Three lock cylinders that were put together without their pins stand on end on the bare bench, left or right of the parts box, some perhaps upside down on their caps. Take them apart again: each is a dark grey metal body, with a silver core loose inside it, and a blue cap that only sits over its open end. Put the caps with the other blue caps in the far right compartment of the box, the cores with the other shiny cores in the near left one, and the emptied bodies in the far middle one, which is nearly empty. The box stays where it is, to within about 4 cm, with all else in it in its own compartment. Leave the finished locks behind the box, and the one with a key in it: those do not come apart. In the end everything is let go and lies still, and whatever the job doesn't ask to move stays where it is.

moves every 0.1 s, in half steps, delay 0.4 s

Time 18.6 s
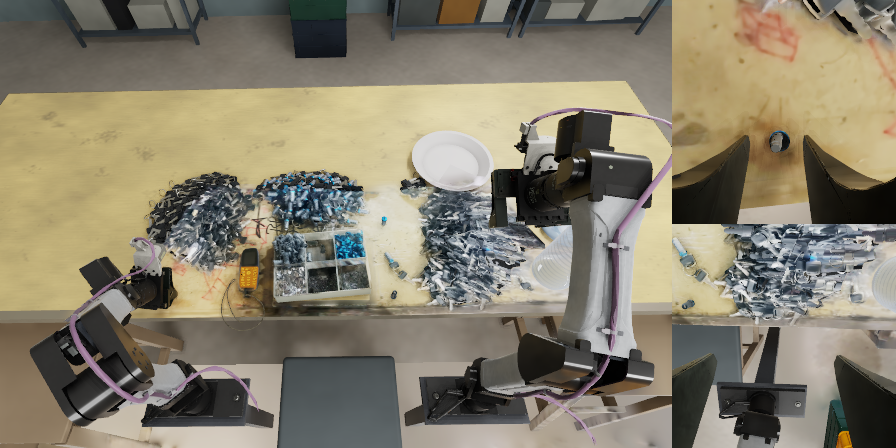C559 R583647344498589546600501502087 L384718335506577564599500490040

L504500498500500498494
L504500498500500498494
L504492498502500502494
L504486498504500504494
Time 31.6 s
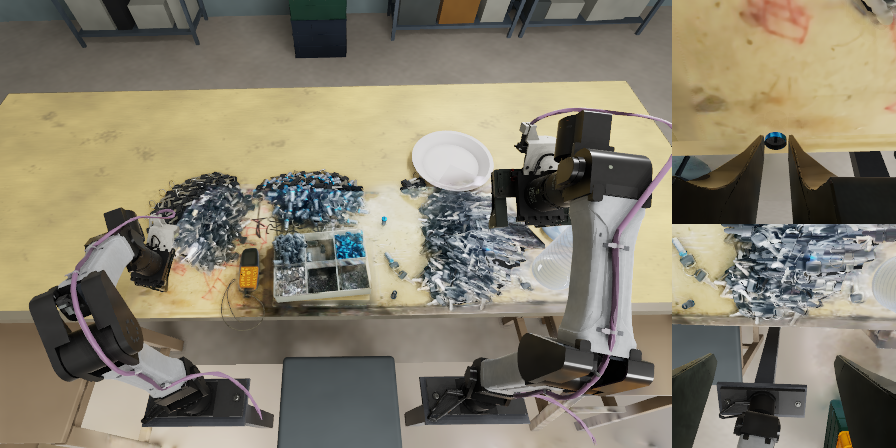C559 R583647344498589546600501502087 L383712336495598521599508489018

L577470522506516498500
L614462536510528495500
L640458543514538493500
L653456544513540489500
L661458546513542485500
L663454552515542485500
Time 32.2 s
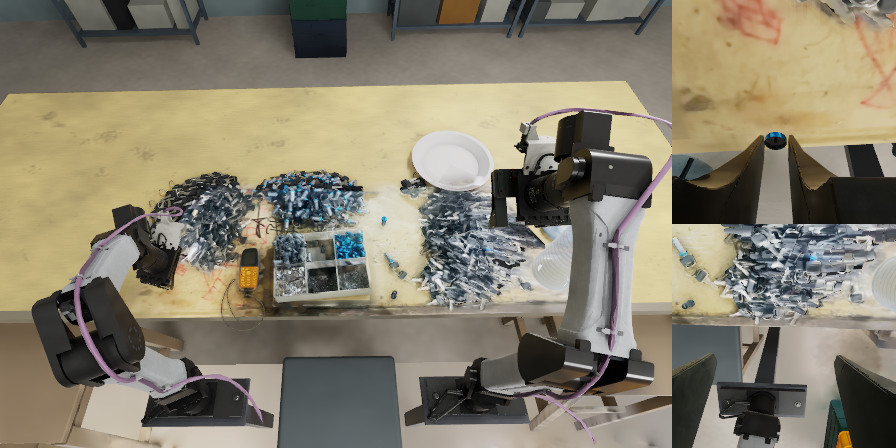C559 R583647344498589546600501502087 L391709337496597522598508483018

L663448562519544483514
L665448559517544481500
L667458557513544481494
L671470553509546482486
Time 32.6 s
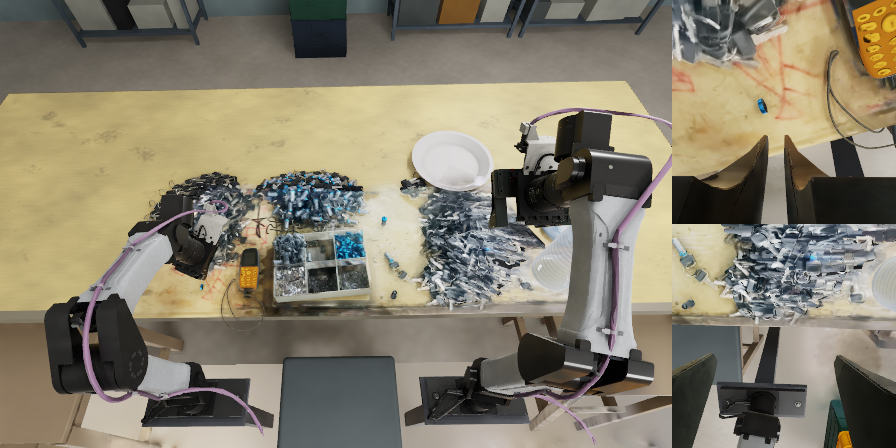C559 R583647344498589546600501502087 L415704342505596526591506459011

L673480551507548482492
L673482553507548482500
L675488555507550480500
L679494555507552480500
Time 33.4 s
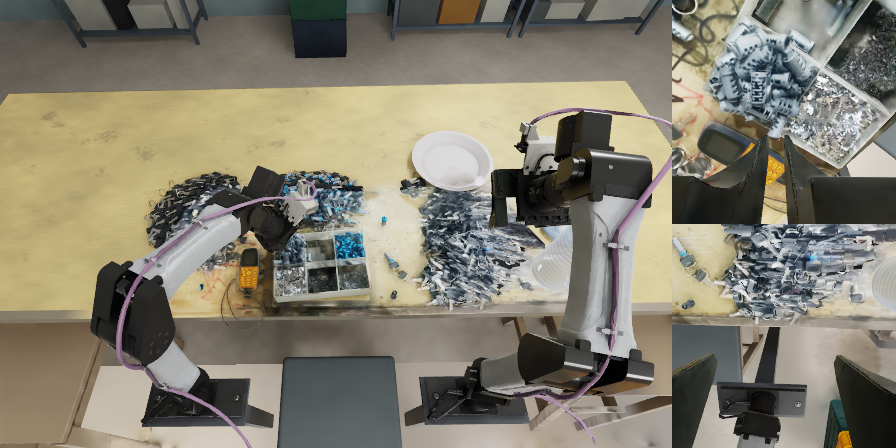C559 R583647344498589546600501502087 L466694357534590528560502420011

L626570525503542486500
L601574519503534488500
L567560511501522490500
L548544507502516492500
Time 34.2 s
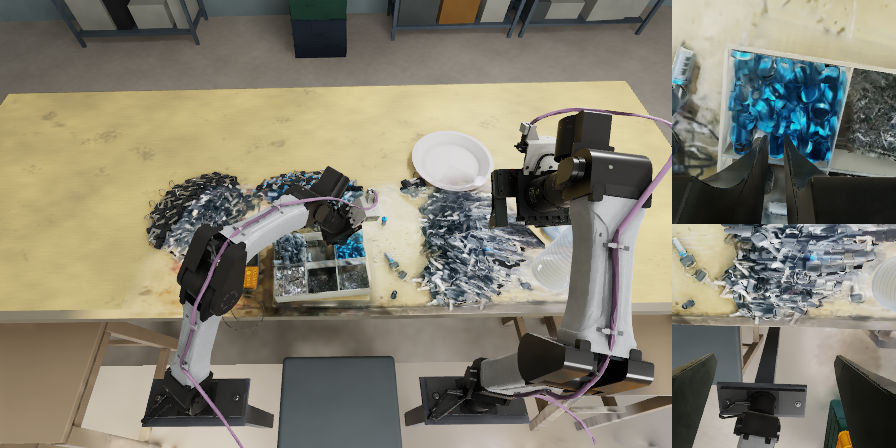C559 R583647344498589546600501502087 L502709368553584513524500403011

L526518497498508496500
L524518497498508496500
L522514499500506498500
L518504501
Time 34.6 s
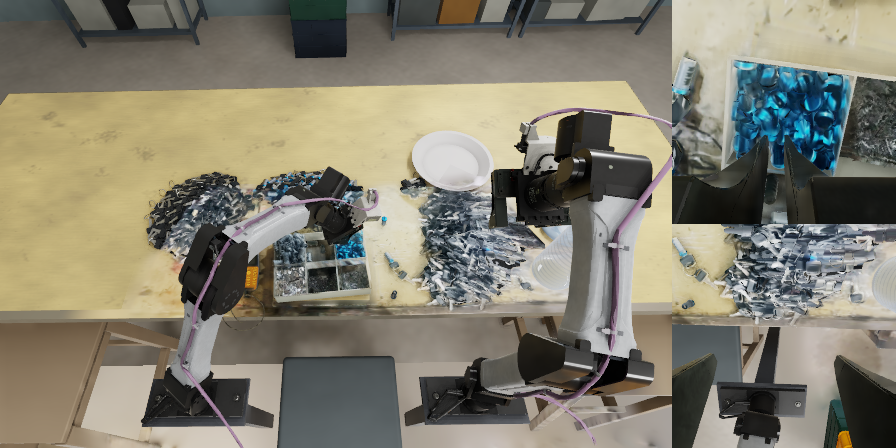C559 R583647344498589546600501502087 L503709368554583514523501403011

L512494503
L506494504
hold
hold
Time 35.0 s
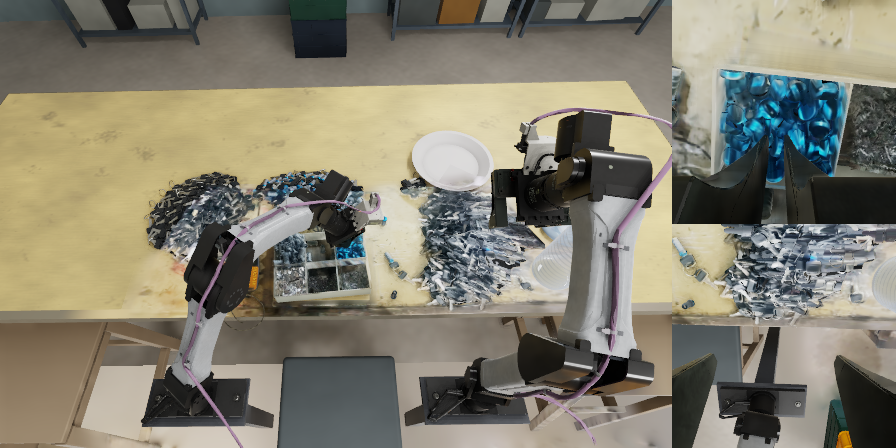C559 R583647344498589546600501502087 L505712367554583511521499402011

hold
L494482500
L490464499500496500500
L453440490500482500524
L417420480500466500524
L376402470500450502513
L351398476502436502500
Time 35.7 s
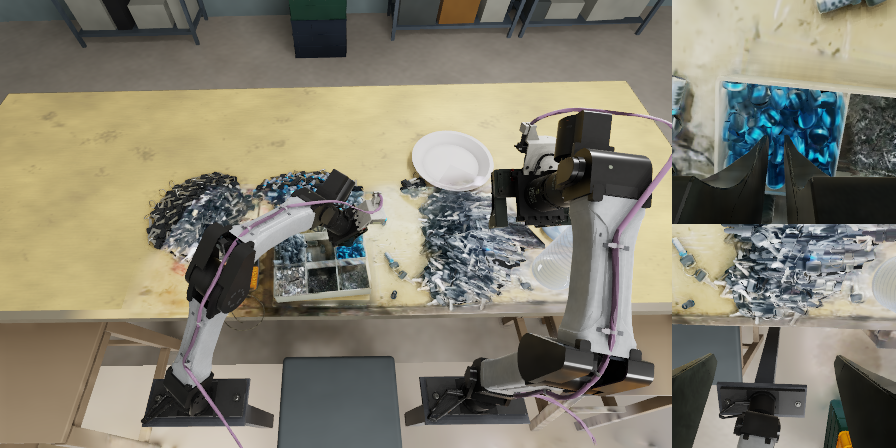C559 R583647344498589546600501502087 L506711368555583511520500402011

L336416475500428502500
L332440467496426504500
L332454463494424504500
L330460459494424504500
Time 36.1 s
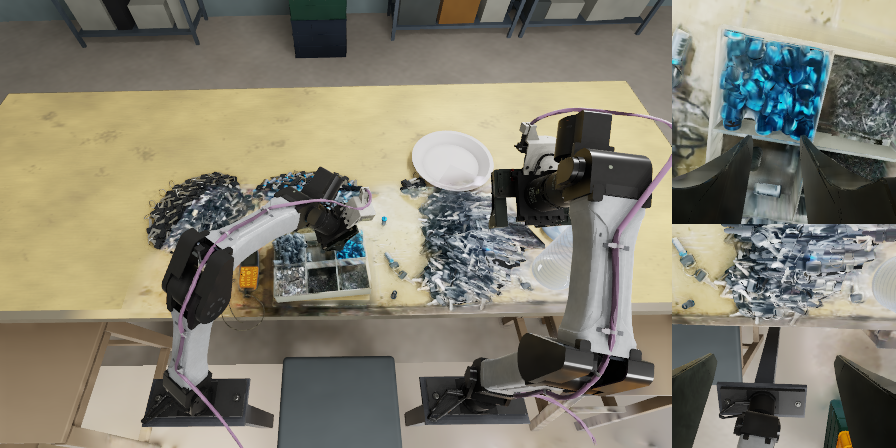C559 R583647344498589546600501502087 L496702364553583517532499405035

L327466453494424504500
L327470453496424504500
L327476451496426504500
L327482447496426504500
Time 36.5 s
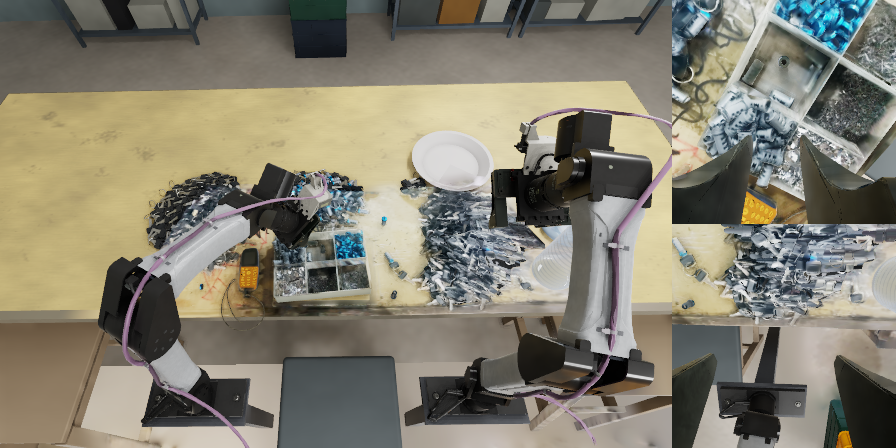C559 R583647344498589546600501502087 L472690360544583534562499422035

L335490447496430504500
L343498446496434504500
L367506451496448502500
L389514452494460502500
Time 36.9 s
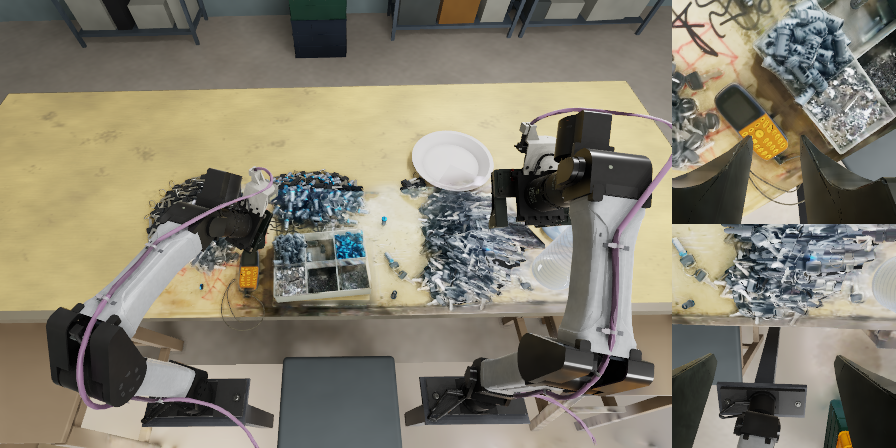C559 R583647344498589546600501502087 L446683354529583548586499449035

L424520458494474502500
L448522463494484502500
L472518469496492502500
L485514473
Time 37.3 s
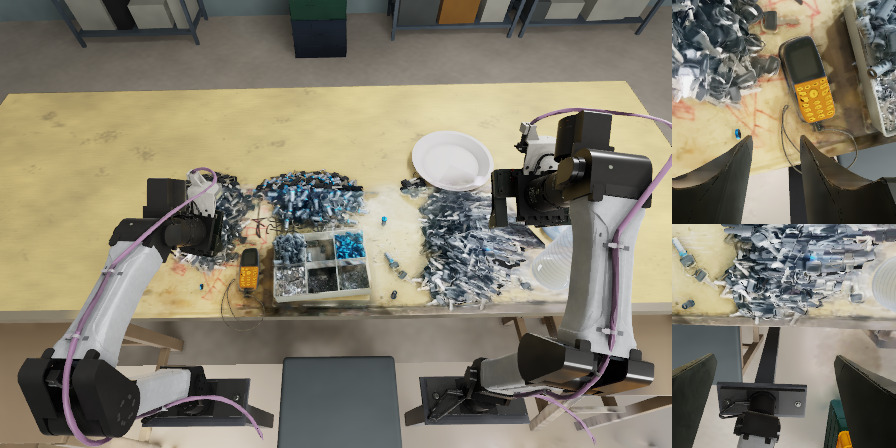C559 R583647344498589546600501502087 L422680349512583555598499479035

L491510476
L491510478
L491510478
L491510478
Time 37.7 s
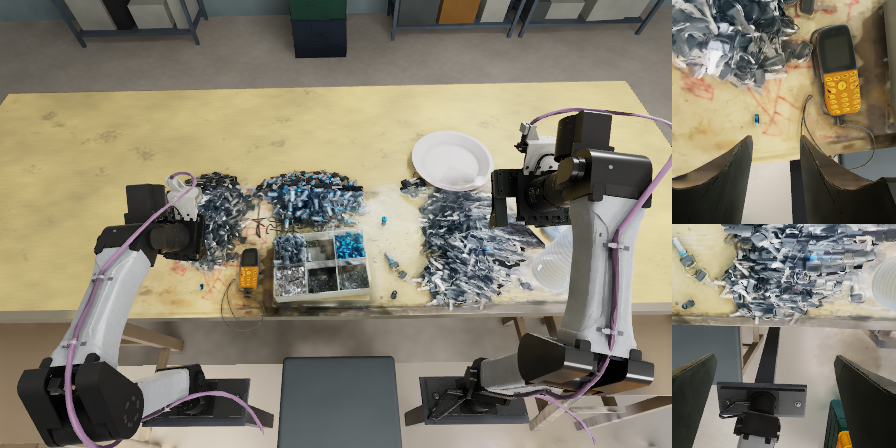C559 R583647344498589546600501502087 L414682347507583555599500487035

L493506484
L495504490
L498504492
L498504494
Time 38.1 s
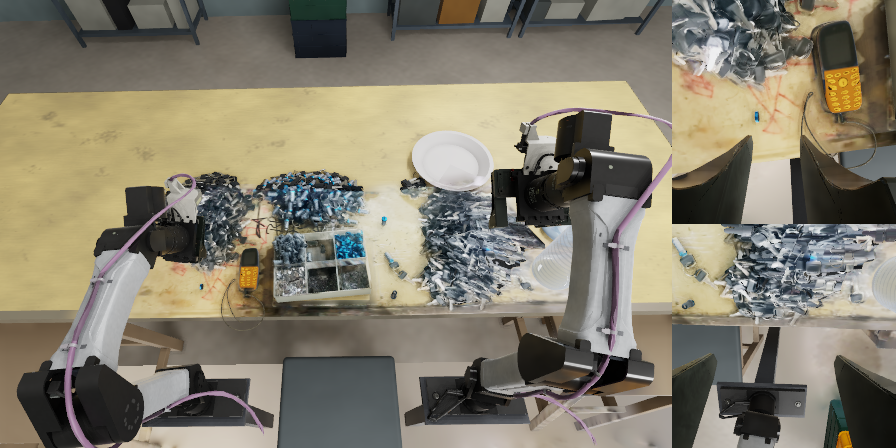C559 R583647344498589546600501502087 L414682346507584554599500487035

L498502496
hold
hold
hold
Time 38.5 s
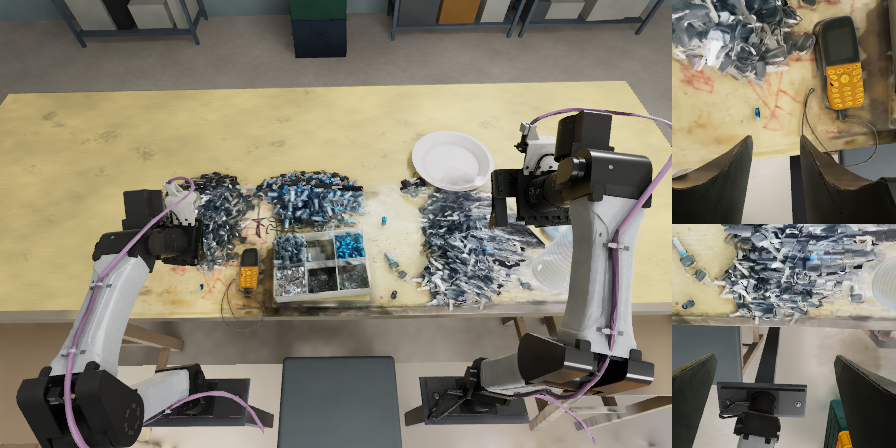C559 R583647344498589546600501502087 L414683345507584555599500488035

hold
L490522501494498502491
L482544501490496503491
L470592502480492505495
L462628504472490507500
L460636498468490508500
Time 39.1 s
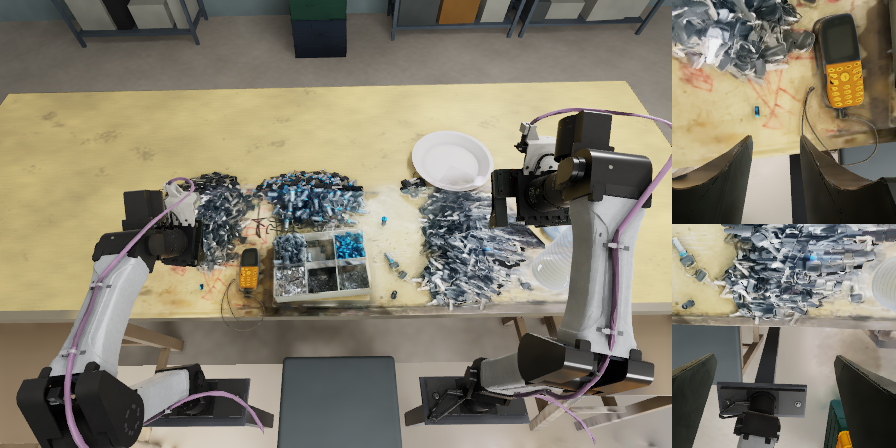C559 R583647344498589546600501502087 L414683344507584554599500488033

L462622496470492508500
L470584502480494505500
L478558501488496505500
L486532503494498502500
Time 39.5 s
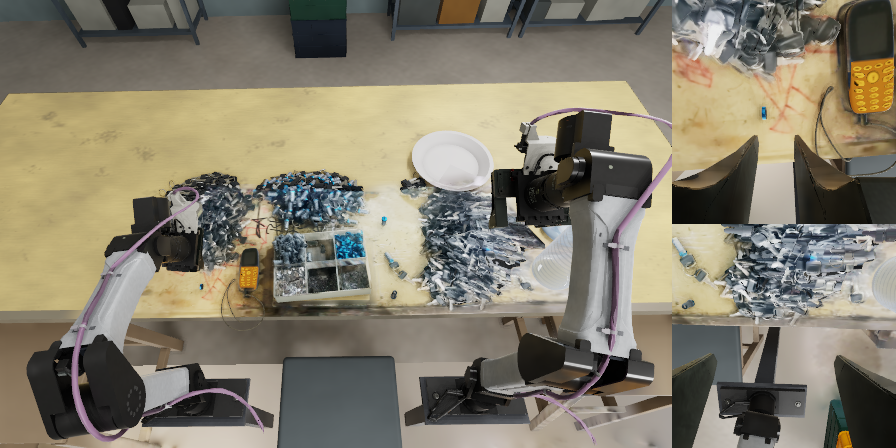C559 R583647344498589546600501502087 L409697344503589546600501492026

L492518504
L496512504
L498512506
L498510506
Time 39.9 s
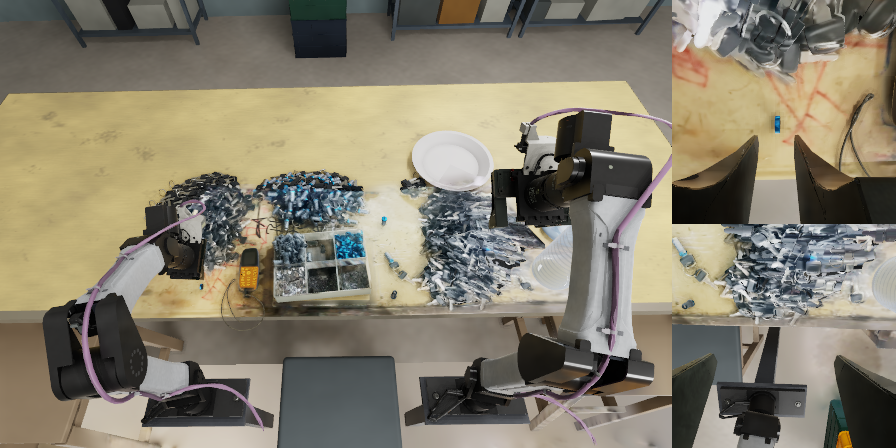C559 R583647344498589546600501502087 L405710343499593536600503496026

L498510506
L498508504
L498504504
hold
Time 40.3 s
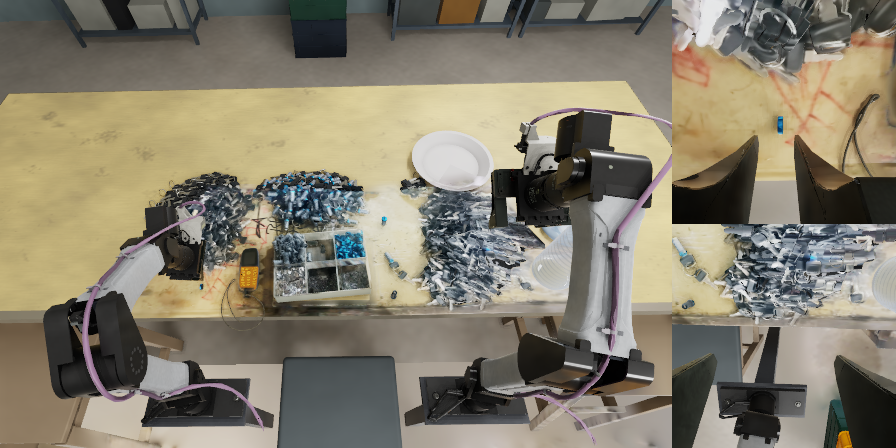C559 R583647344498589546600501502087 L404711343499594535600503496026

hold
hold
L500514498494500500500
L500530494488500499500
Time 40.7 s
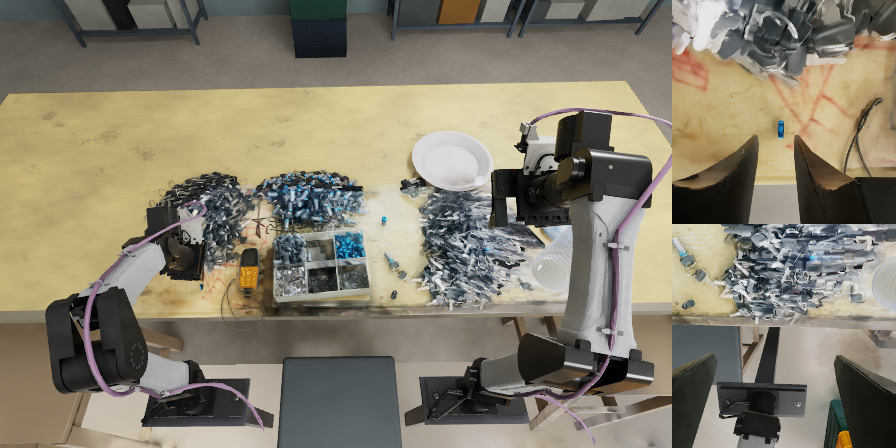C559 R583647344498589546600501502087 L404712343499594534600503496026

L501540490484500497500
L501538490484500497500
L502528494490500497500
L502518498492500498500
L500508502
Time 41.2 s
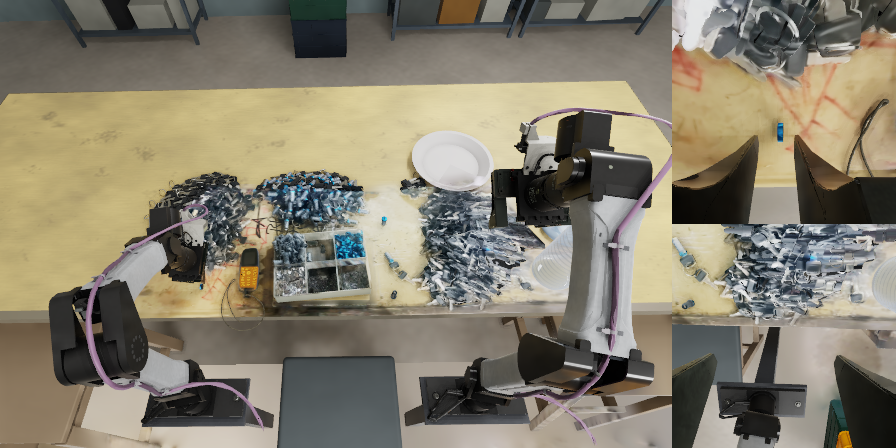C559 R583647344498589546600501502087 L404716342499595530600502496026

L500504502
hold
hold
hold
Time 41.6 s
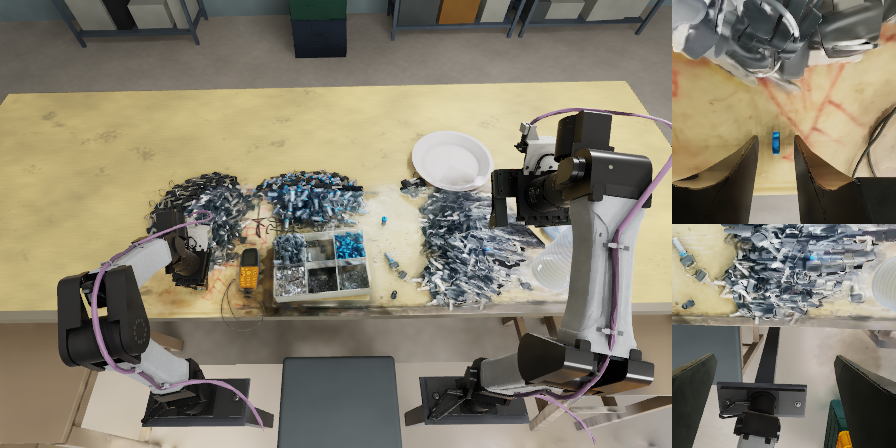C559 R583647344498589546600501502087 L405721340501597522600500496026

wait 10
L500500504500500500474
L500500504500500500474
L500502502498500500490
hold
hold
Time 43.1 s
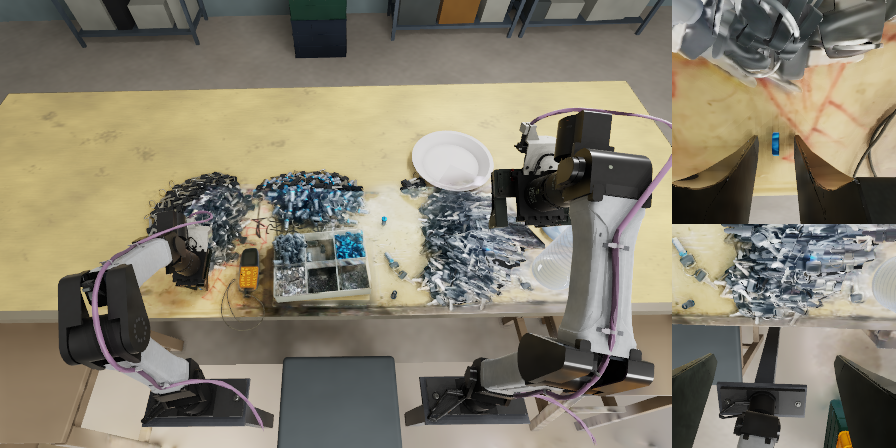C559 R583647344498589546600501502087 L405722340501598522600500496018

hold
L498490502504500502497
L498480502508500502497
L498460502516500503497
L498438502524500505497
L500432500528500507497
L502442496524500505497
L501468490514500503497
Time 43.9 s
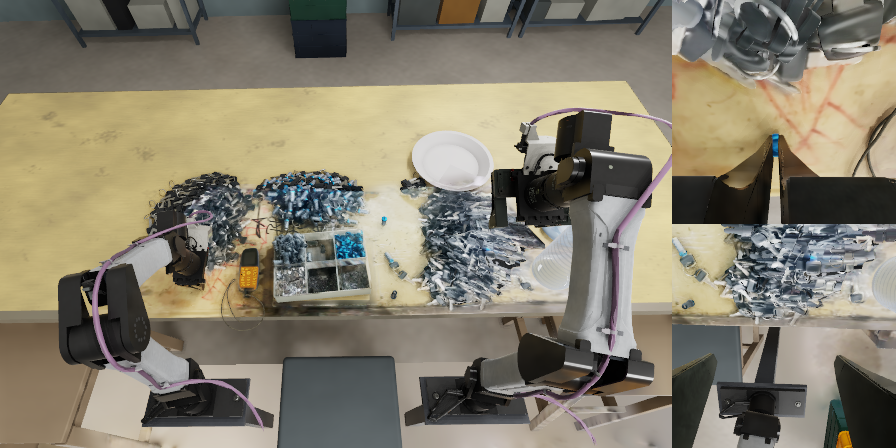C559 R583647344498589546600501502087 L405721340501597523600500496004

L504484492506500500497
L504494492
L504494492
L504494492
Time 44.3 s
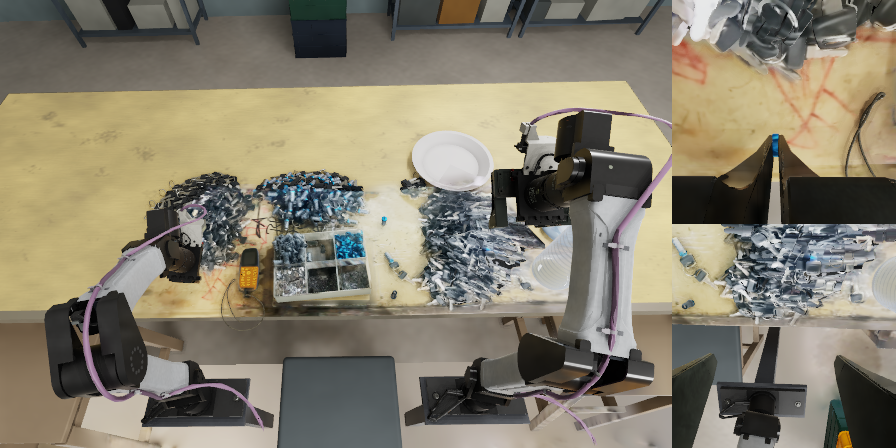C559 R583647344498589546600501502087 L404712342498594535600504496004

L504494492
L502494494
L502494496
L502498496
hold
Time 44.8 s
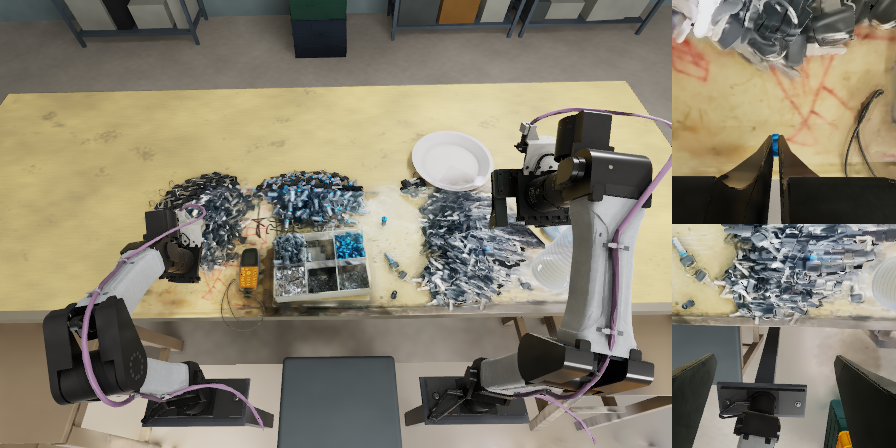C559 R583647344498589546600501502087 L404712341498593536600504496004

hold
hold
hold
L516484503500502500497
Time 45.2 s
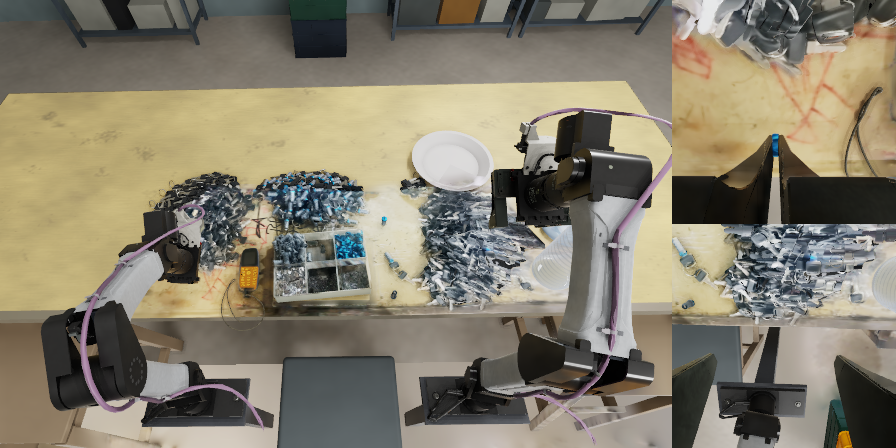C559 R583647344498589546600501502087 L404711341497593537600504496004

L530468508502506500497
L574446528508518500497
L609426550514530497497
L640420567520536495497
L652426568520538495497
L662442564516538493497
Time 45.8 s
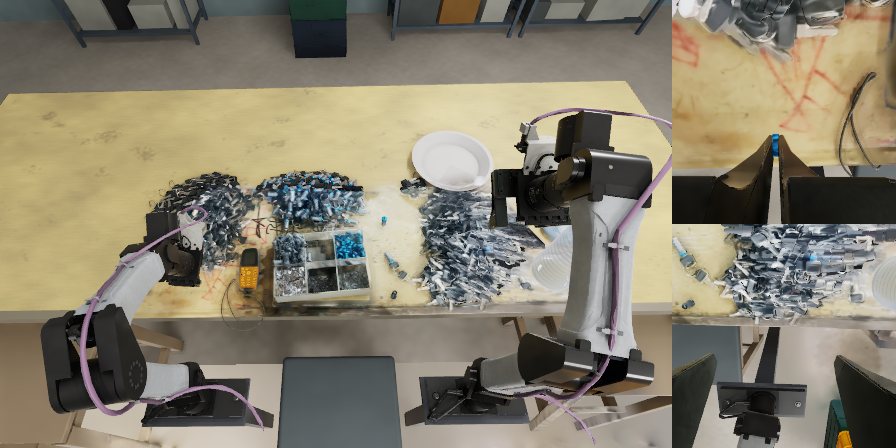C559 R583647344498589546600501502087 L407710338499594534600503493004

L663458560512538493497
L665478555508538492497
L667484557510540491497
L671488561512540491497
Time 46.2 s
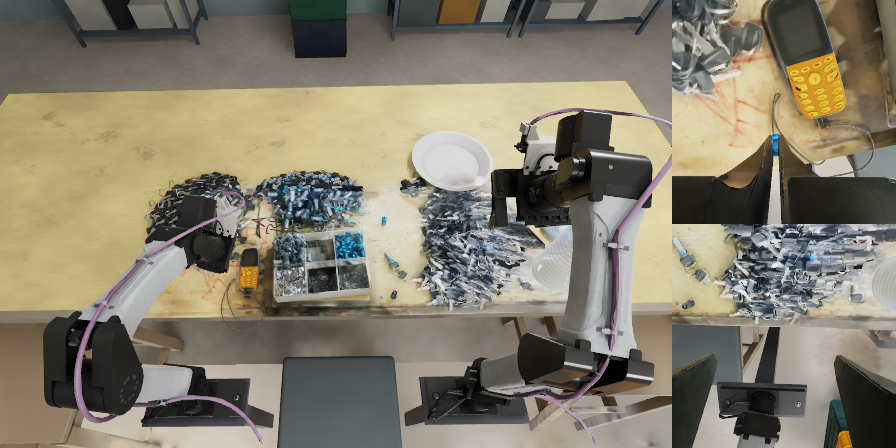C559 R583647344498589546600501502087 L430699346510591541595503469004

L675492561509542489497
L677506557509546487497
L679516555509548487497
L673534547507550490497
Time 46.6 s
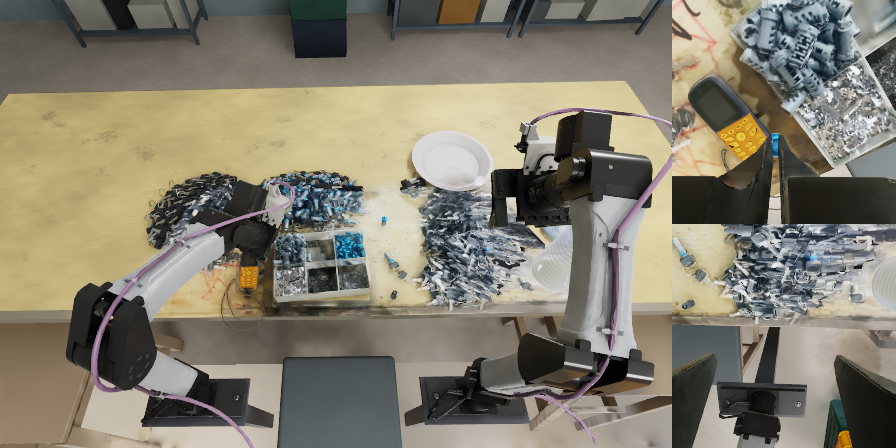C559 R583647344498589546600501502087 L456696354523589540585502447004

L666546543507550490497
L636558535505540490497
L612562528504532492497
L575552516504520494497
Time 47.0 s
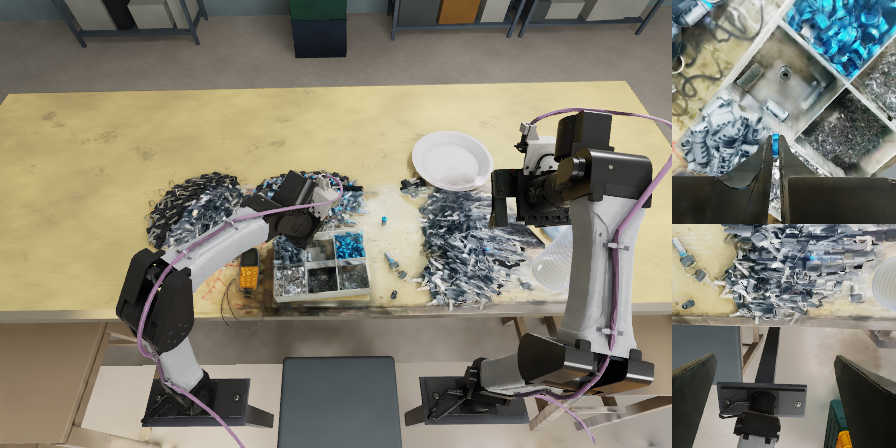C559 R583647344498589546600501502087 L482698362536586537571501429004

L555542511504514494497
L536522506502510496497
L528518501500508498497
L526516501500506498497
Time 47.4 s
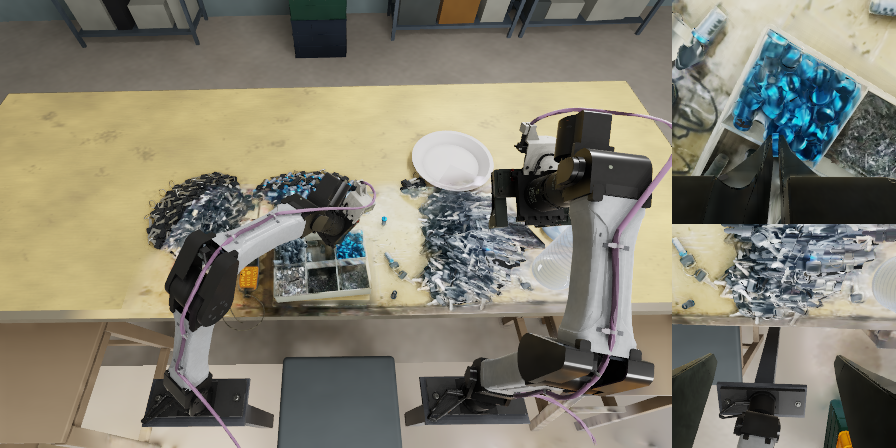C559 R583647344498589546600501502087 L500708368545584531557500418004

L526514501
L526512501
L526512501
L522510501
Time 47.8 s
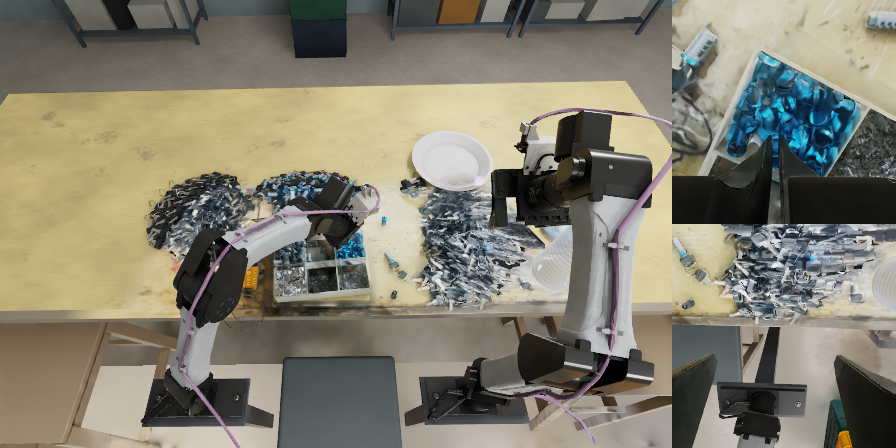C559 R583647344498589546600501502087 L503710369547583531554501416004

L516500503
L508496504
L504494504
hold
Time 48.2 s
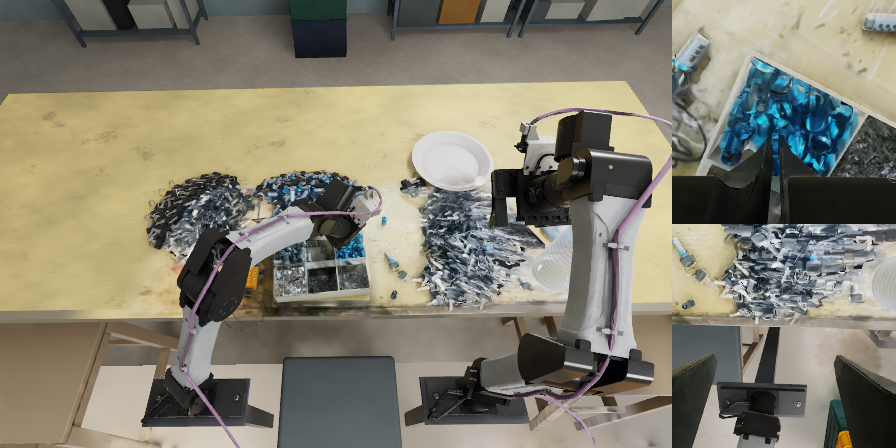C559 R583647344498589546600501502087 L505712368547583530553500415004

hold
hold
R484512497500496500460 L500500500500500500514
R468524496500492500460 L500500500500500500512
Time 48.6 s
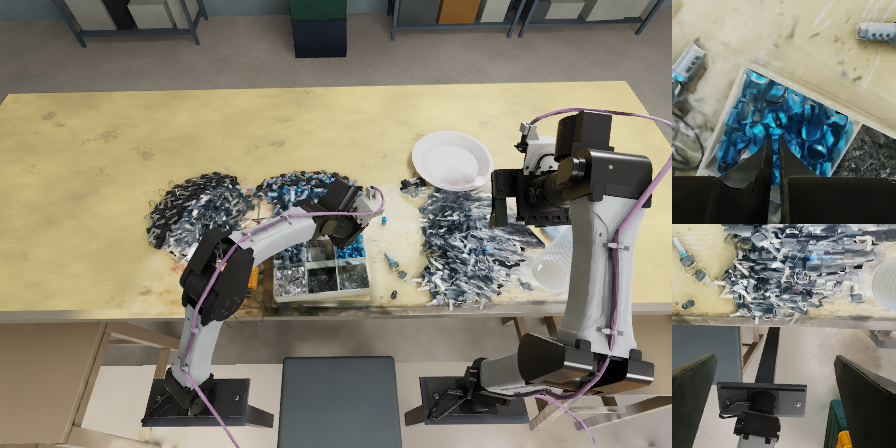C559 R583647344498589546600501502087 L506712369548582530552500415004

R439558489498480498465 L494482498500500500509
R419580480498470498487 L488464497
R408602473496462496493 L451438487500488500500
R408614473496460494500 L417412480500476500500
R408622473494458494500 L380384470500464500520
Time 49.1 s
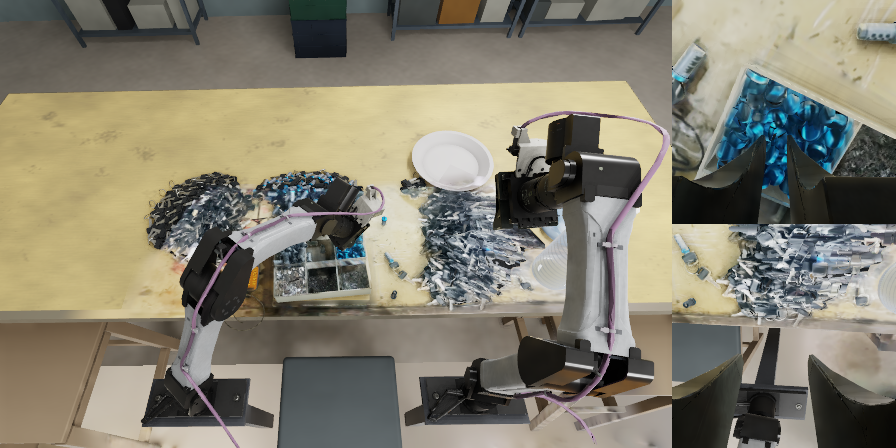C559 R580650345496589545600501507045 L506712369548582530552500415015

R410624473494456492500 L356376473502452500520
R412624473496456492500 L344386472500446502511
R412622473498454492500 L342402466496444506500
R416616472498454492500 L344412462496444506500
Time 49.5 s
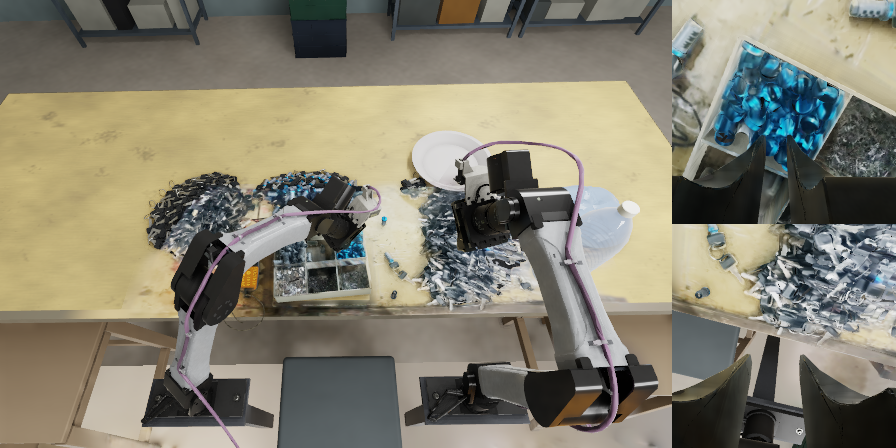C559 R563668342486590542596501529035 L501706365546584529554498416019

R418616472495456490500 L344416462496446504500
R431606476493464488500 L342416460496446504500
R443590475493472488500 L344416458496446504500
R461558484498482492500 L348414460498446504500
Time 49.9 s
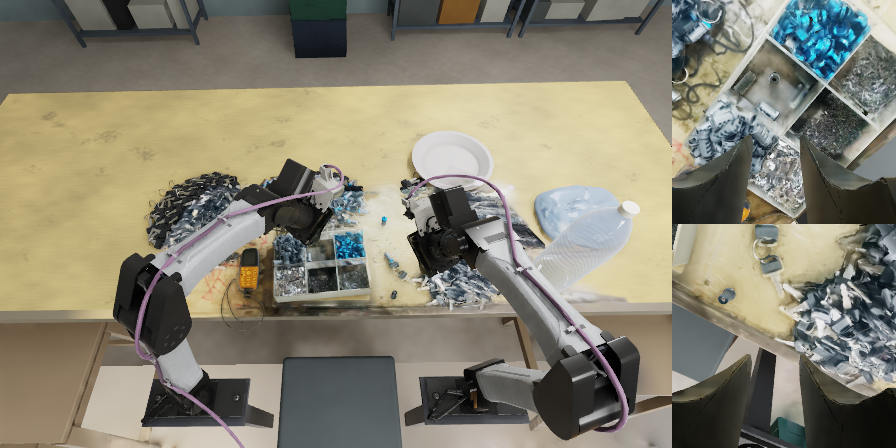C559 R547689339478591536585500553035 L479686361538584538572498431035

R473538487500490494500 L352402466502446504500
R490522493500496494500 L352398466506446502500
R498516492 L350400462506448502500
R504514496 L354410460504450504500
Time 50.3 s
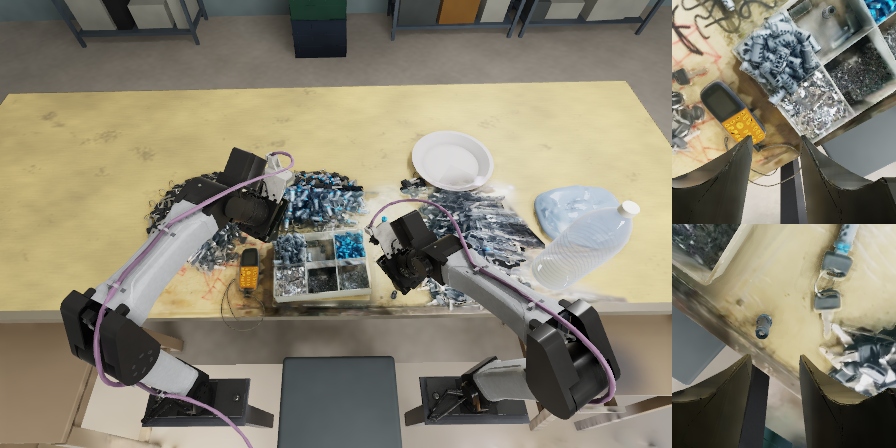C559 R534705336473592530572499569035 L455673354525588541587498451035

R504512496 L360416459502454504500
R504512496 L380434462502466504500
R504512496 L396450467502476504500
R502510496 L429476474500488504500
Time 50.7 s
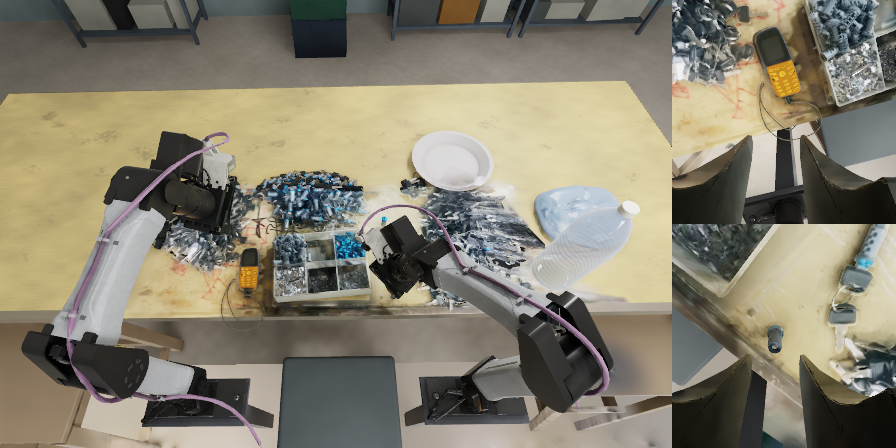C559 R531707335473592529570497572035 L432658348512589544597498477035

R502506496 L451490481498494502500
L475500483
L485500487
L491502488
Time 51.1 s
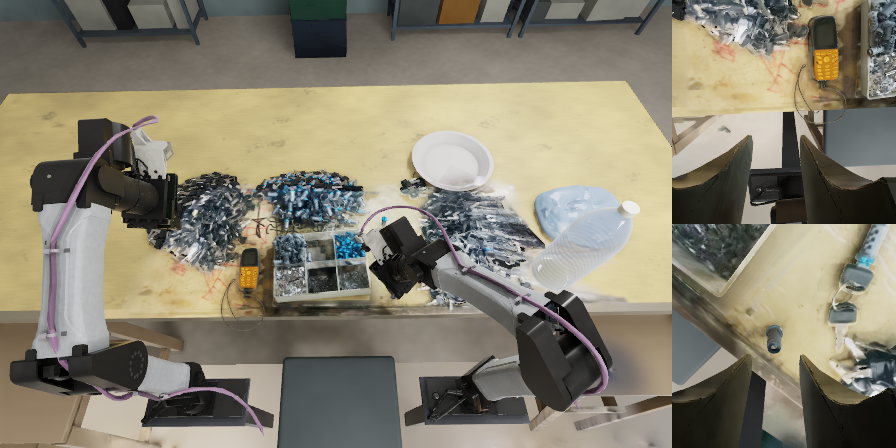C559 R531708335475592529570497572035 L412647343501588547600500498035

L493502488
L493502488
L493502488
L493502490
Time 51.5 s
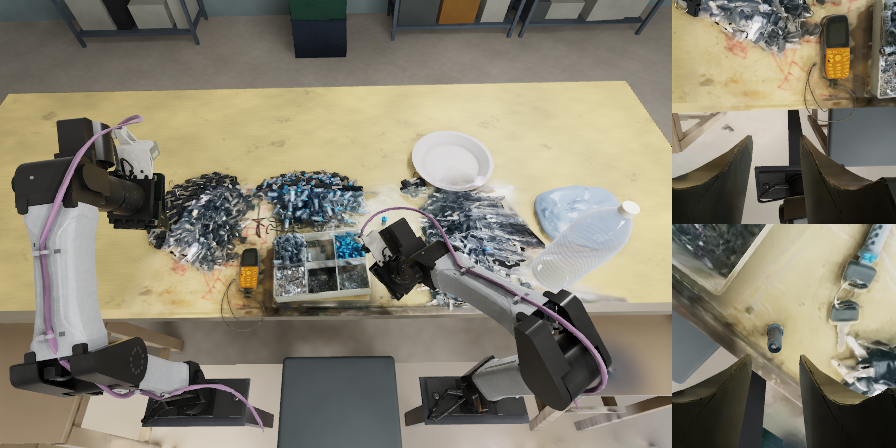C559 R532709335475593528570497571035 L408646343500588547600500498035

L496500494
L498500494
L500500496
hold
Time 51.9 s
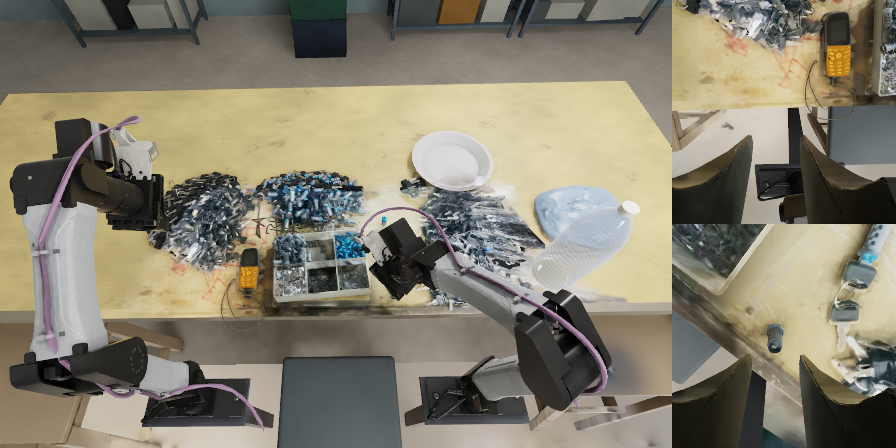C559 R532709335475593528570497571035 L408646342500589547600500499035

hold
R500518500494500496500
R502538498488500493500
R502550498483500489500
R500548500483500489500
R496530504490500495500
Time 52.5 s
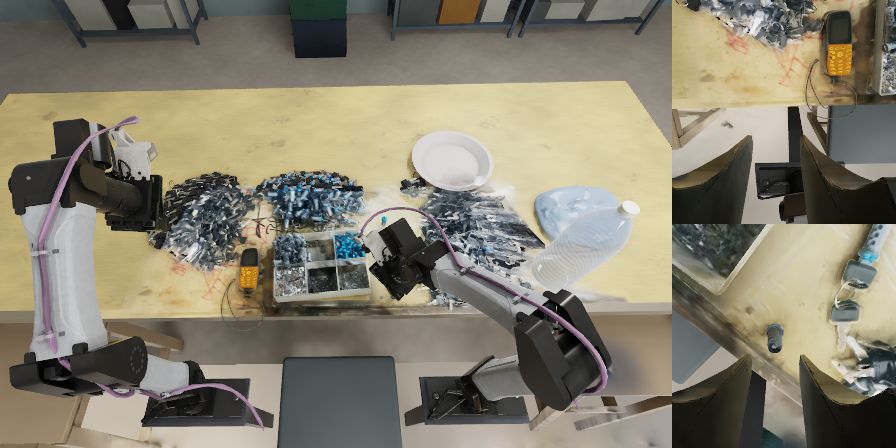C559 R532709335475593528570497571035 L407646342500589546600500499035

R493512510
R491496517
R491492517
R493492514
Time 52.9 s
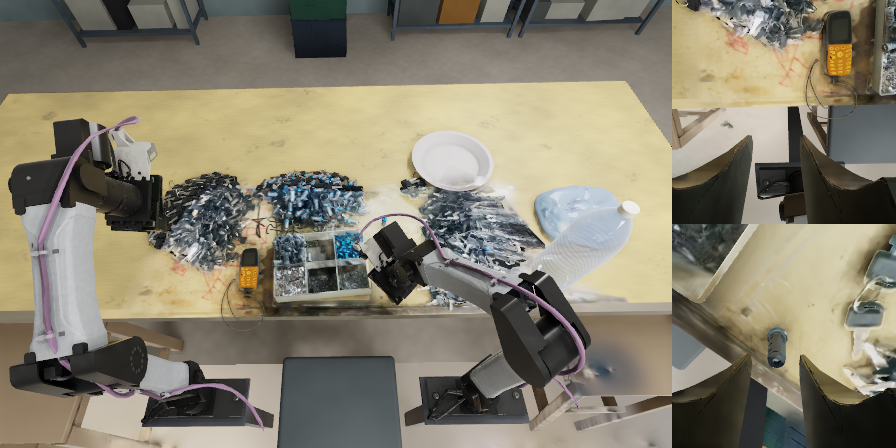C559 R533718332482597519570499572035 L407646342500589546600500499035

R493492514
R493492514
R493492514
R495494510
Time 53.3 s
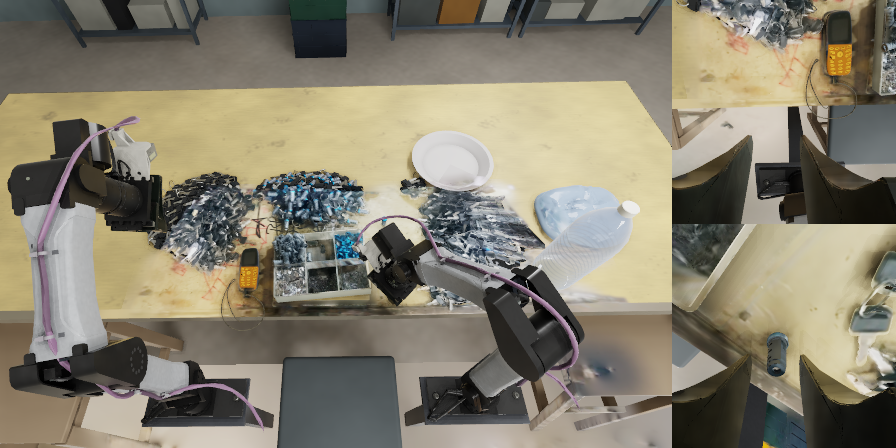C559 R533719333483597518570499572035 L407646341500589546600500499035

R498496504
R500498502
hold
hold
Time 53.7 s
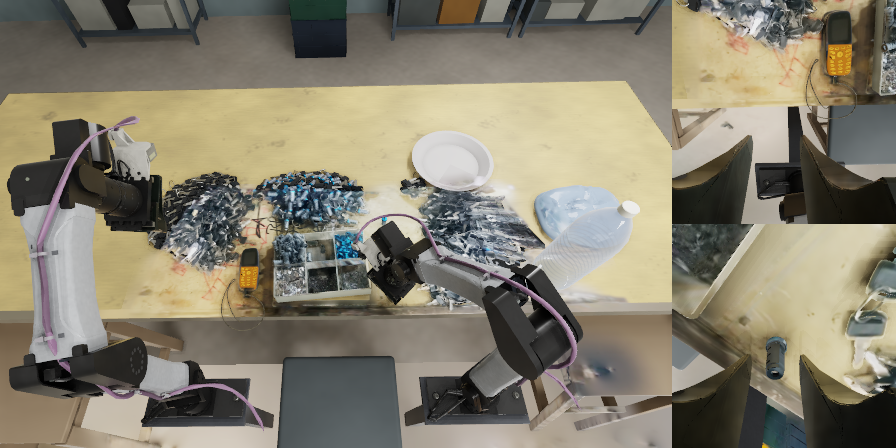C559 R532719334482597518570499572035 L407646341500589547600500499035

hold
hold
R500502498498500498472
R500500498498500498472
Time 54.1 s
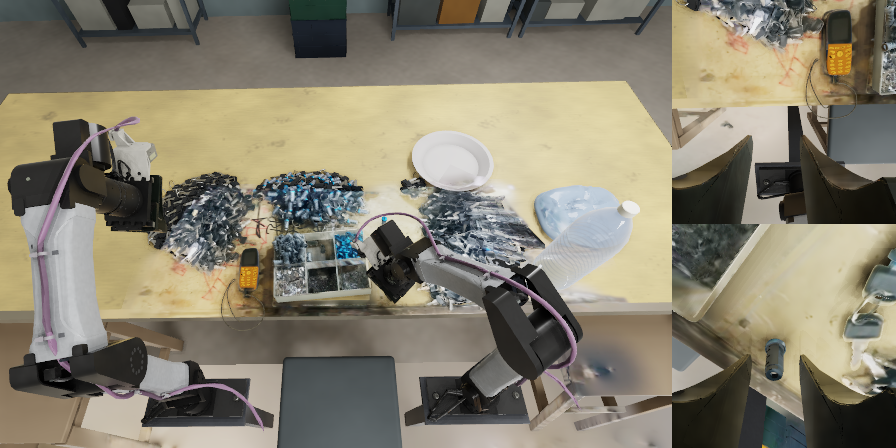C559 R532718334482596519570499572035 L407646341500589546600500499035

R500500498498500498485
R502500498498500500494
R502500498500500500495
R500500498500500500495
R502498494
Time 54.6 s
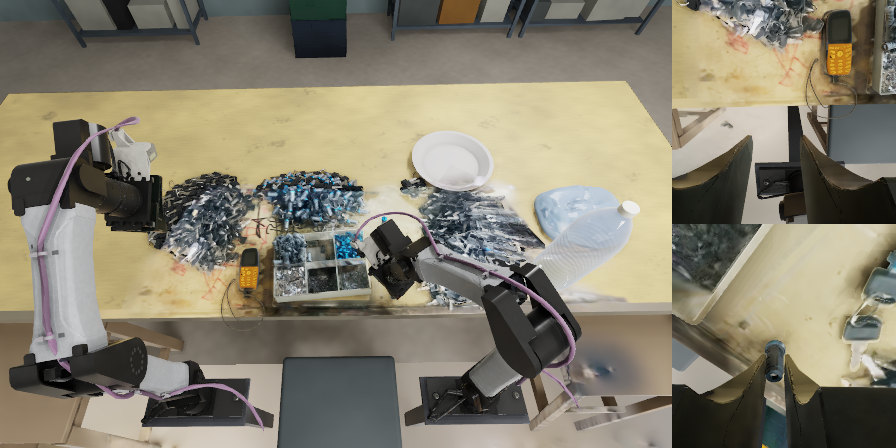C559 R532718334482597519570499572013 L407646341500589546600500499035

R506496492
R506488492504500502490
R506480492506500504490
R508472492510500507490
